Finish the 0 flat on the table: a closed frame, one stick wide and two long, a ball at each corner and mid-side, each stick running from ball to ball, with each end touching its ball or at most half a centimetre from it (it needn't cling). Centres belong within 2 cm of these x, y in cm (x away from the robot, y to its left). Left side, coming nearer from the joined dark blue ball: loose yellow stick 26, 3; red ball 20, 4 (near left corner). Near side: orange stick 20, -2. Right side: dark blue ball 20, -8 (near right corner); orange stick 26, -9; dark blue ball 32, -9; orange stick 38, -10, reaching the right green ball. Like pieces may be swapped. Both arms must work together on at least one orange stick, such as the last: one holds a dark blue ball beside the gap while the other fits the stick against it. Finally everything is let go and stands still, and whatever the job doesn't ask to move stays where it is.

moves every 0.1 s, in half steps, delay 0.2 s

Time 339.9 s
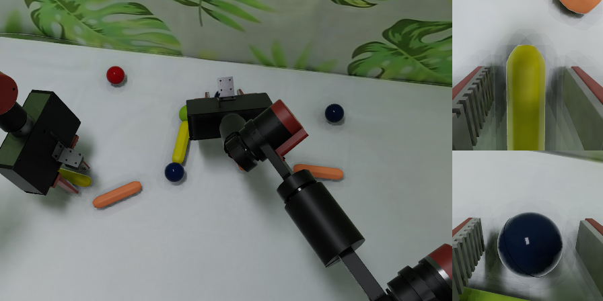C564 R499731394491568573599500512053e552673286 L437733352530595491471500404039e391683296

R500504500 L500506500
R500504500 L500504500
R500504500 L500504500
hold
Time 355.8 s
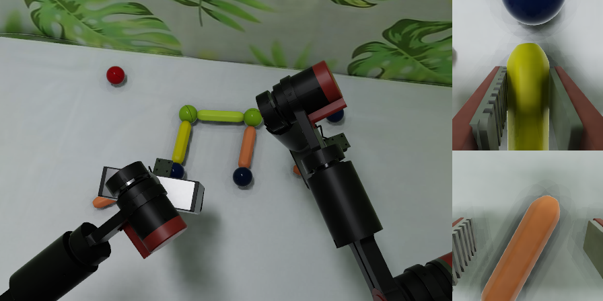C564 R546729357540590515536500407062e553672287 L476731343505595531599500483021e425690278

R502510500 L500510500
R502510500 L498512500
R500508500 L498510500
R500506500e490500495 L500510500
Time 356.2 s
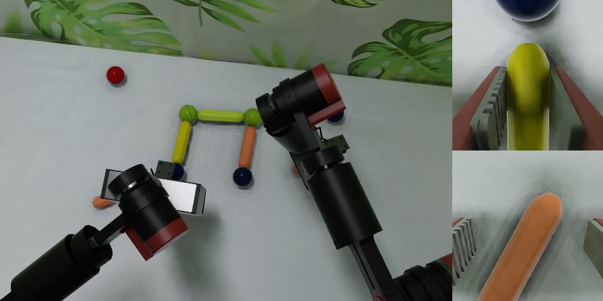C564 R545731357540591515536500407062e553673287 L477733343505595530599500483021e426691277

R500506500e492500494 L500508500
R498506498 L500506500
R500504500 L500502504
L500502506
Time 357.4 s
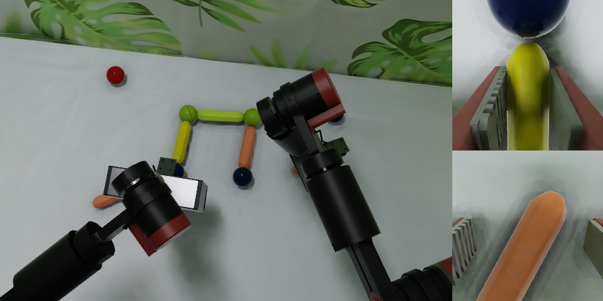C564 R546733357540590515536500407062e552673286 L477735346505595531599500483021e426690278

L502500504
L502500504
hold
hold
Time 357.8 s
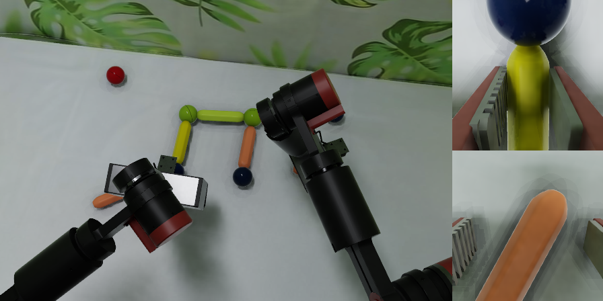C564 R546734357540590515536500407062e552673286 L477735347505595531599500483021e426690279

hold
hold
R500502500500500502460 L500500500500500500514
R500502500500500500460 L500500500500500500511
R500500500500500500460 L500500500500500500508
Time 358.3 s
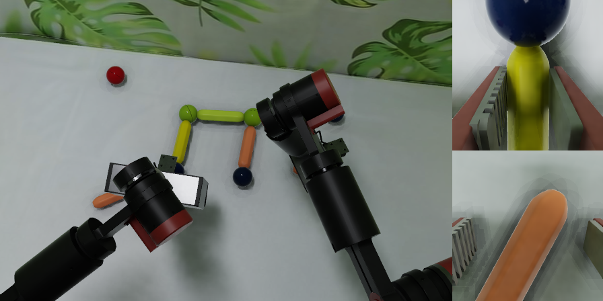C564 R546734357540591515536500407057e552673286 L477735347505595531599500483022e426690279

R500498500500500500460
R500500500500500500473
R500500500500500500480
R500500500500500500480
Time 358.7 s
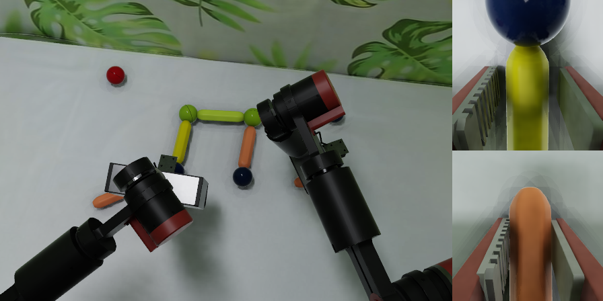C564 R546735357539591515536500407021e552673285 L477735347505595531599500483032e426690279

R500500500500500500480
R500490502 L500492500
R500482502 L500484500
R498478502 L500476500
R498476500 L500472500
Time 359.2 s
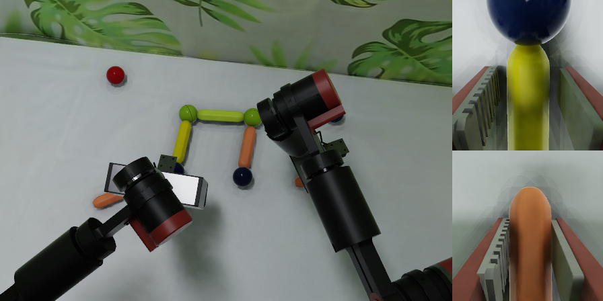C564 R546734356540591515536500407021e552673286 L477735347505595531599500483032e426690279

R498476500 L500472500
R500476500 L500472502
R500476500 L500470502
R500476502 L500470500
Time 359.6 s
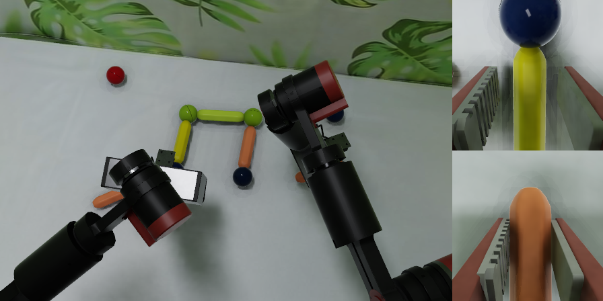C564 R546729357539591515536500407021e552672286 L477729347505595531599500483032e428688280

R498476502 L502472500
R498478500 L502474500
R500488500 L500486500
hold
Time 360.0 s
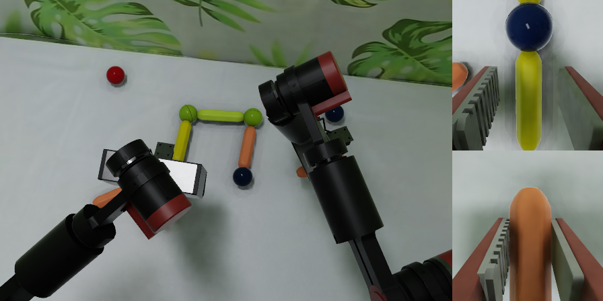C564 R546724357539591515536500407021e552671287 L477723347505595531599500483032e429687282

hold
hold
L497502510e496500502
L490508537506498498500e489500511
L482514569512496497500e477500517
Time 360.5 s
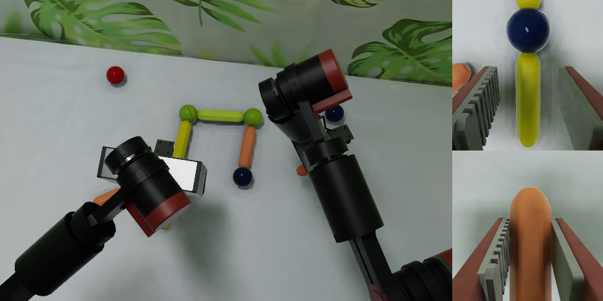C564 R545723357539591515536500407021e552671287 L477722347505595531599500483032e430686283

L468518598518494499500e468496528
L455514623522494499500e462492534
L442512636524494499500e458490537
L430504641526492496500e454488539
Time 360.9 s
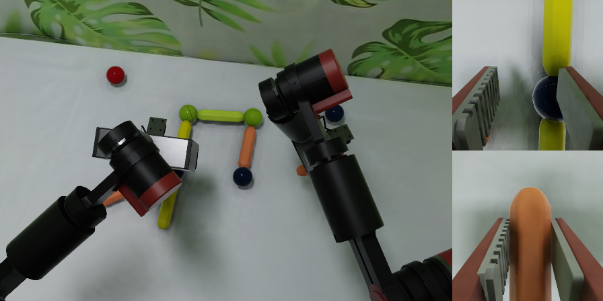C564 R545723357539591515536500407021e552671287 L473725363506592540599500486032e424686287

L424496637526492496500e454486537
L423490625524494499500e460482535
L428484607520494499500e466484530
L443484580516494499500e473486524
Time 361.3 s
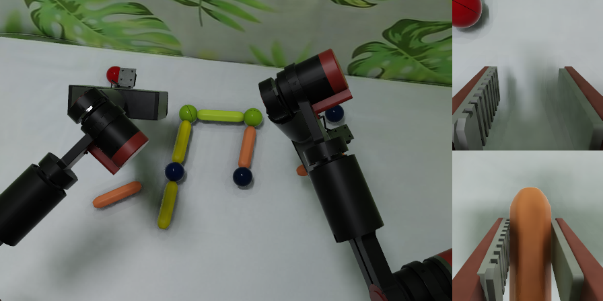C564 R546723357539591515536500407021e552671287 L458726392505583556600500491032e416683294

L465488548510498499500e485492513
L485496519e494496504
L496500504
hold
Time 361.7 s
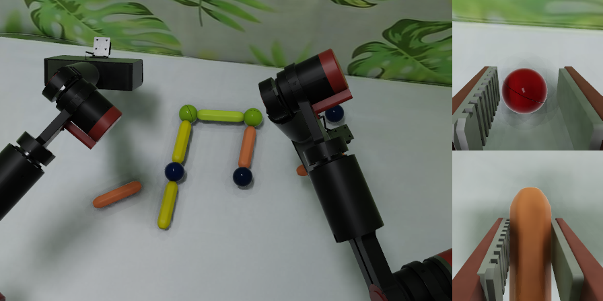C564 R546723357539591515536500407021e552671287 L449723406504577564600500494032e411681298

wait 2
R492500500500494502490e502502498
R468496504502476502490e506512494
R438494504504452504490e511524485
R407496492504430504490e515534477
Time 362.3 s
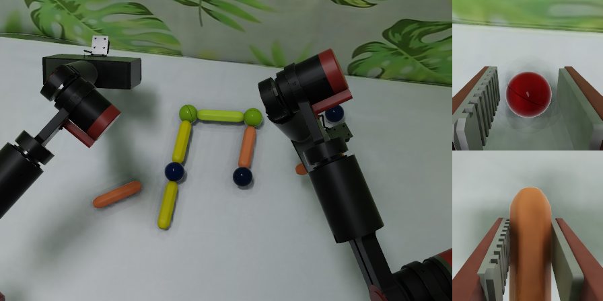C564 R544722357538591517540501408021e552672287 L448723406504577564600500494032e411681298

R386502469502416500490e518538473
R374508444500408498490e520538471
R381514423500412496490e520536473
R405516420498428496490e517528477
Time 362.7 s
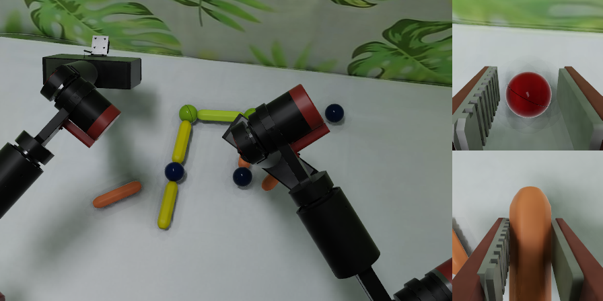C564 R526721355525591534577503436021e555677283 L448723406504577564600500494032e411681298

R440514444498456496490e509516485
R479506477500484498490e504506494
R496502494
hold
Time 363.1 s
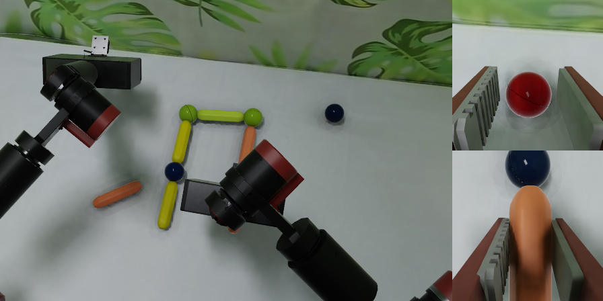C564 R506724340507591541598500483021e558683279 L448723406504577564600500494032e411681298

hold
hold
R500510500 L502510498500500500521
R500520500 L500520498500500500521
R502524500 L500522500500500500512
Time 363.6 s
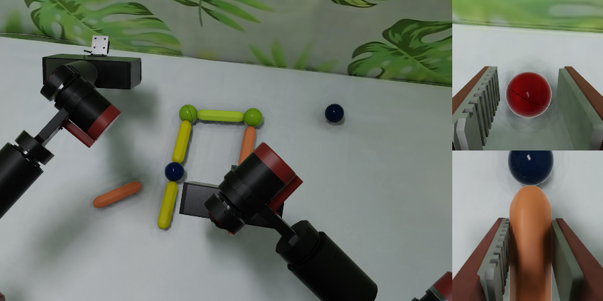C564 R506724340507591541599500484021e558683278 L448723406504577564600500494036e411681298

R502522500 L500520500
R502520500 L500516500
R500518500 L500516498
R500516500 L500514498
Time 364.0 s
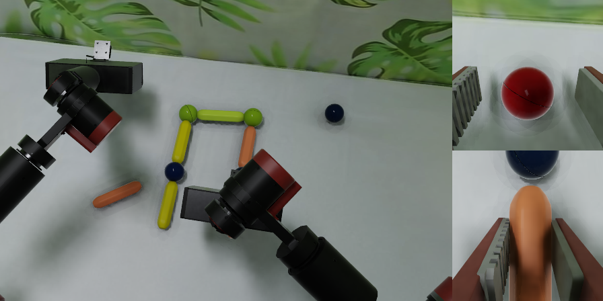C564 R506729340507591541599500484021e559684277 L448727407504577564600500494053e410682298

R500510500 L500510500
R502510500 L500508500
R502512500 L500508500
R500512500 L500508500
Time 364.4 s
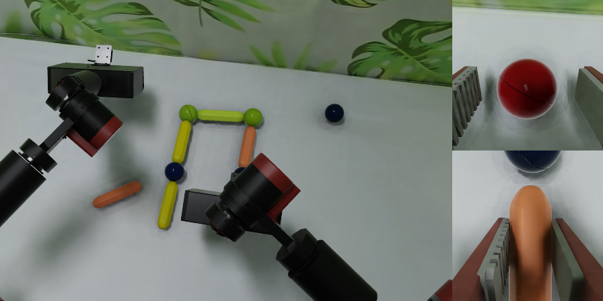C564 R506731340507591541599500484021e559685276 L448730406504577564600500494053e410682297

R500510500 L500508500
R500508500 L500508500
R500508500 L500506500
R500506500 L500504500
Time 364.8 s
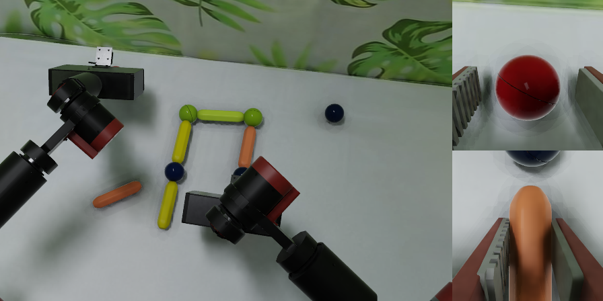C564 R506734340507591541599500484021e559686275 L448731407504577564600500494053e410682297

R500504502 L500504500
R500502506
R500500506 L500502500
R500498506 L500502500
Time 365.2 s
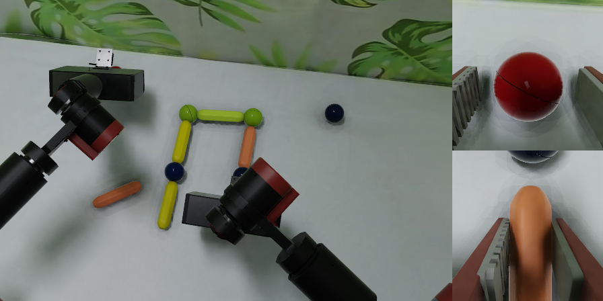C564 R506735340507591541599500484021e560686275 L448732407504577564600500494053e410682297

R500498506 L500502500
R500500504 L500504498
R500500504 L500504498
R500500506
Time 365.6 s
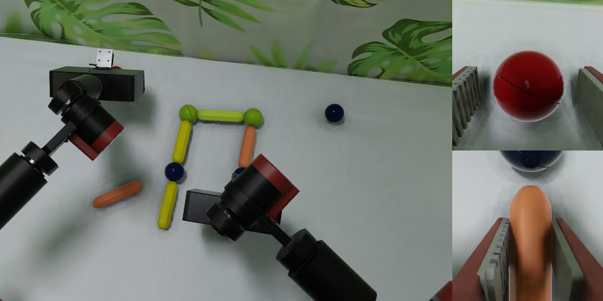C564 R506735341507591541599500484021e559685276 L448732407504577564600500494053e410682297

R500500506 L500502500
R500498506 L502504500
R498498506
hold
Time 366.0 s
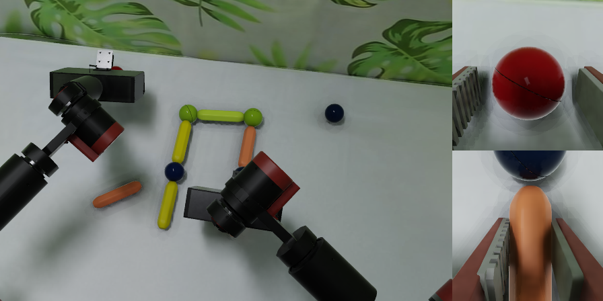C564 R507735343507591542599499484021e559685276 L448733406504577564600500494053e410683297

hold
hold
hold
hold
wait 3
